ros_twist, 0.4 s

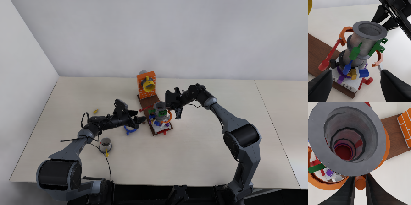R 384 -28 161, 19 45 -87, 98 1 22, 13. L 307 126 198, 49 -73 -47, -67 -66 34, 60. Camera -117 41 929, 57 2 -82, 3 -100 0

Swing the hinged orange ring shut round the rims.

right_twist: {linear: {x: -0.005, y: -0.001, z: -0.002}, angular: {x: 0.01, y: -0.01, z: 0.01}}
right_gripper: {position: 0.000}
left_twist: {linear: {x: 0.000, y: 0.000, z: 0.000}, angular: {x: 0.00, y: 0.00, z: 0.00}}
left_gripper: {position: 0.060}
